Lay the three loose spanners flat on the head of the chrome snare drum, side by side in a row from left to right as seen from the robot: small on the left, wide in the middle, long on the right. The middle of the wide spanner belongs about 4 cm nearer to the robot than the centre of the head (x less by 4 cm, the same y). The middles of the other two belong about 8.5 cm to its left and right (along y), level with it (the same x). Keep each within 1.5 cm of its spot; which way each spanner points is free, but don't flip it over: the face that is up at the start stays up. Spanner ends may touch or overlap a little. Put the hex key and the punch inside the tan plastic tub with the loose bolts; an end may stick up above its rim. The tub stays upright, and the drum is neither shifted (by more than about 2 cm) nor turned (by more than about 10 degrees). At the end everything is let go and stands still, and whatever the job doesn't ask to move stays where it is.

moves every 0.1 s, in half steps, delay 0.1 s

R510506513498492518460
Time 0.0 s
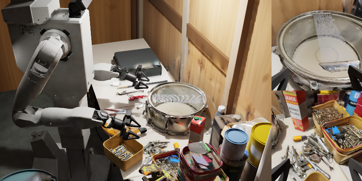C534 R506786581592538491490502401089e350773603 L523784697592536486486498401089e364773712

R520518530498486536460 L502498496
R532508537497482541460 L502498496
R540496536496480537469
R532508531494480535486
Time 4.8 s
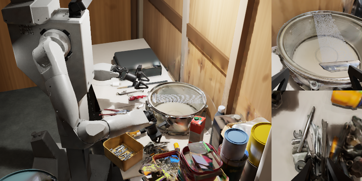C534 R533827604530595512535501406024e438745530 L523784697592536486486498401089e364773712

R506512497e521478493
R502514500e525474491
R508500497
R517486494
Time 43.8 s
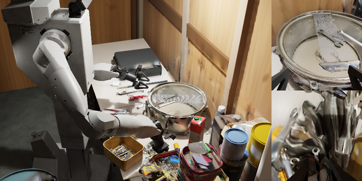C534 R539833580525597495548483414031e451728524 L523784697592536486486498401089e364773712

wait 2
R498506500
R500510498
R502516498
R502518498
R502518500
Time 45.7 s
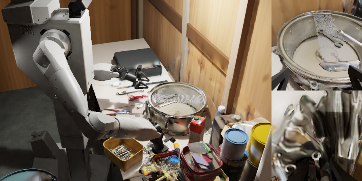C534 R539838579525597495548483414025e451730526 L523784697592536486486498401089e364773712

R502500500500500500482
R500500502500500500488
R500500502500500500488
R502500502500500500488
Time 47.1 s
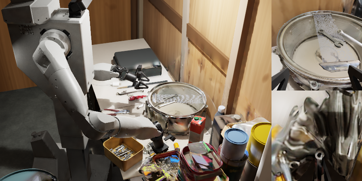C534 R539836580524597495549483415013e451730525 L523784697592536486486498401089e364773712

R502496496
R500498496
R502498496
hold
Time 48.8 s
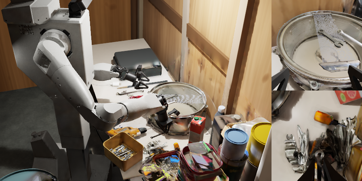C534 R547804606524597497546486412013e463721530 L523784697592536486486498401089e364773712

R535444627506500499490e573476572
R537452629506500499490e574472582
R545450628506502497490
R552446633505502493490
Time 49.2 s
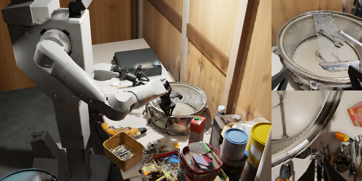C534 R553794630524597501546490412013e476718545 L523784697592536486486498401089e364773712

R544458636508502497490
R536470639506500499490e561468610
R538476639506502499490e560462616
R546472640
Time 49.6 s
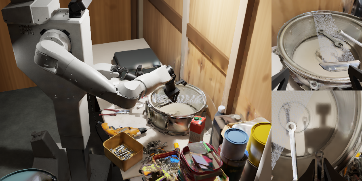C534 R561788654525597504544493410013e487715564 L523784697592536486486498401089e364773712

R551468647505502495490e540482636
R544484652506502497490e529490646
R540496656506500499490e518498657
R535506645e508506656
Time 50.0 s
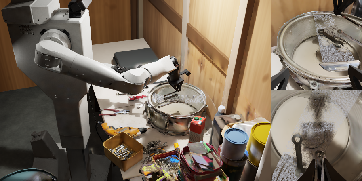C534 R569783676527596507542495409013e494712585 L523784697592536486486498401089e364773712

R534512637504500500490e496510656
R528520618e488514642
R520526604502502500490e483516631
R509534581e480516607
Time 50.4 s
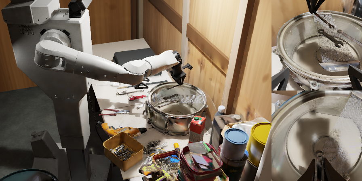C534 R576784695527596508541496409013e494713606 L523784697592536486486498401089e364773712

R503538560e479516583
R500538532
R497536510
R503534492
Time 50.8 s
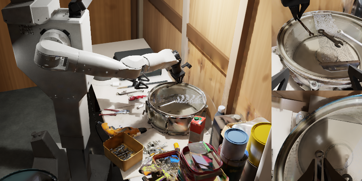C534 R576790707527596510542498409013e491715622 L523784697592536486486498401089e364773712

R505530489
R502524498
R498520502
R497510506e492516503
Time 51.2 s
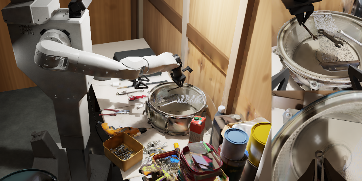C534 R578795704527596508541497409013e490717623 L523784697592536486486498401089e364773712

R497506506e494514501
R496508502
R498506498
hold
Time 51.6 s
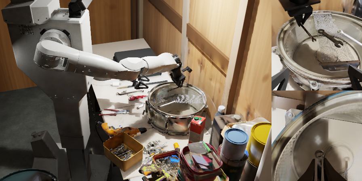C534 R577796705527596509541497409013e489718624 L523784697592536486486498401089e364773712

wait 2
R502500500502500500522
R506498501502500500522
R506484501500500500518
R508472497
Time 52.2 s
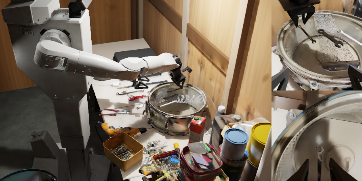C534 R577796705527596509541498409032e489718624 L523784697592536486486498401089e364773712

R495454495502498498500
R487436491505498495500
R461426462509498491500
R444424432509498487500
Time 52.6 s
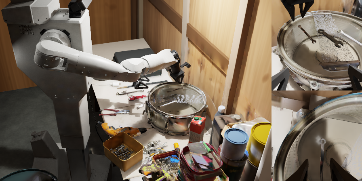C534 R574787706529595511543498410033e491717616 L523784697592536486486498401089e364773712

R417424411510498485500e515478303
R396418399514496484500e508468288
R386420404512494484500e499460301
R388420402512496484500e493458316
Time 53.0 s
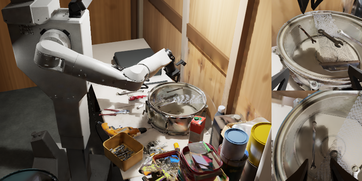C534 R566778696535592515543499410033e493715594 L523784697592536486486498401089e364773712

R403430415509498489500e490456348
R421444427505498493500e492458382
R452464451e493470426
R488482479
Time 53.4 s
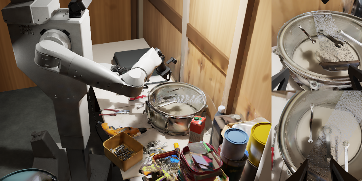C534 R551768685539590520545501411033e493710574 L523784697592536486486498401089e364773712

R508496497
R499498506
hold
hold
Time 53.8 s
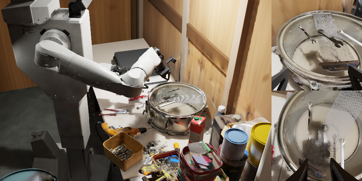C534 R551766683540589520545500411033e493708571 L523784697592536486486498401089e364773712

hold
hold
hold
hold
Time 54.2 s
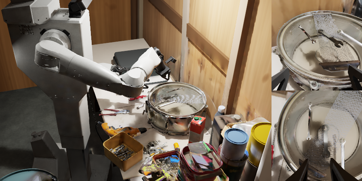C534 R551766684540589520545500411033e493708571 L523784697592536486486498401089e364773712

hold
hold
hold
hold
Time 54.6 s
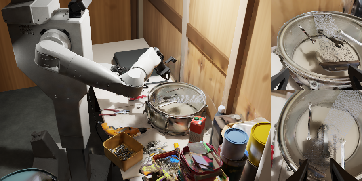C534 R551766684540589520545500411033e493708571 L523784697592536486486498401089e364773712

hold
hold
hold
hold
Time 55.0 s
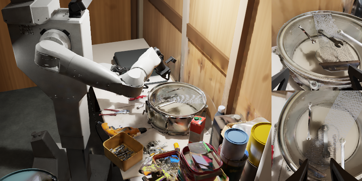C534 R551766684540589520545500411033e493708571 L523784697592536486486498401089e364773712

done
